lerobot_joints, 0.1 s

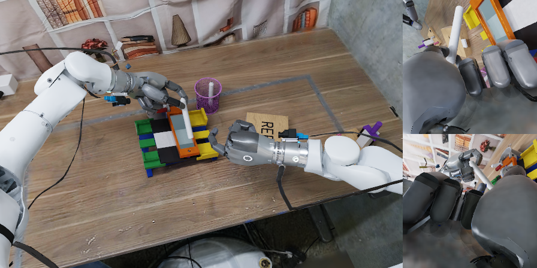R joints -65 -75 -20 -131 -118 -4 -14, 476 -94 206, 95 12 -27, 4 -96 -27, 34, tips -36 -147 228, -31 -187 228, -10 -145 131, 11 -149 125, 27 -153 115. L joints -16 37 79 -69 -33 9 -49, 575 -13 216, -61 -64 -46, 74 -27 -61, 13, tips -24 153 231, -25 175 231, -4 146 139, 19 148 135, 33 153 123. Camera 48 86 875, 53 -15 -83, -27 -96 0
{"right_j1.pos": -65.2, "right_j2.pos": -75.3, "right_j3.pos": -20.2, "right_j4.pos": -130.6, "right_j5.pos": -117.8, "right_j6.pos": -3.6, "right_j7.pos": -14.5, "right_grip.pos": 36, "right_thumb_x.pos": -35.9, "right_thumb_y.pos": -147.4, "right_thumb_z.pos": 228.1, "right_index_x.pos": -31.1, "right_index_y.pos": -187.4, "right_index_z.pos": 228.2, "right_middle_x.pos": -9.7, "right_middle_y.pos": -144.7, "right_middle_z.pos": 131.2, "right_ring_x.pos": 10.7, "right_ring_y.pos": -148.9, "right_ring_z.pos": 125.2, "right_little_x.pos": 27.3, "right_little_y.pos": -152.6, "right_little_z.pos": 114.7, "left_j1.pos": -15.5, "left_j2.pos": 37.3, "left_j3.pos": 79.0, "left_j4.pos": -68.8, "left_j5.pos": -33.1, "left_j6.pos": 8.9, "left_j7.pos": -49.4, "left_grip.pos": 14, "left_thumb_x.pos": -24.5, "left_thumb_y.pos": 153.3, "left_thumb_z.pos": 231.3, "left_index_x.pos": -25.2, "left_index_y.pos": 174.6, "left_index_z.pos": 231.4, "left_middle_x.pos": -3.8, "left_middle_y.pos": 145.9, "left_middle_z.pos": 139.3, "left_ring_x.pos": 18.6, "left_ring_y.pos": 147.9, "left_ring_z.pos": 135.1, "left_little_x.pos": 32.7, "left_little_y.pos": 152.7, "left_little_z.pos": 122.8}

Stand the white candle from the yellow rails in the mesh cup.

{"right_j1.pos": -72.3, "right_j2.pos": -81.7, "right_j3.pos": -14.6, "right_j4.pos": -131.7, "right_j5.pos": -108.4, "right_j6.pos": -8.0, "right_j7.pos": -11.3, "right_grip.pos": 38, "right_thumb_x.pos": -35.9, "right_thumb_y.pos": -147.5, "right_thumb_z.pos": 228.1, "right_index_x.pos": -31.1, "right_index_y.pos": -187.3, "right_index_z.pos": 228.2, "right_middle_x.pos": -9.7, "right_middle_y.pos": -144.7, "right_middle_z.pos": 131.2, "right_ring_x.pos": 10.7, "right_ring_y.pos": -148.9, "right_ring_z.pos": 125.2, "right_little_x.pos": 27.2, "right_little_y.pos": -152.8, "right_little_z.pos": 114.6, "left_j1.pos": -15.8, "left_j2.pos": 39.6, "left_j3.pos": 78.9, "left_j4.pos": -77.6, "left_j5.pos": -32.4, "left_j6.pos": 17.3, "left_j7.pos": -39.6, "left_grip.pos": 0, "left_thumb_x.pos": -24.5, "left_thumb_y.pos": 153.2, "left_thumb_z.pos": 231.3, "left_index_x.pos": -25.2, "left_index_y.pos": 174.6, "left_index_z.pos": 231.3, "left_middle_x.pos": -3.8, "left_middle_y.pos": 145.9, "left_middle_z.pos": 139.3, "left_ring_x.pos": 18.6, "left_ring_y.pos": 147.8, "left_ring_z.pos": 135.2, "left_little_x.pos": 32.7, "left_little_y.pos": 152.7, "left_little_z.pos": 122.8}
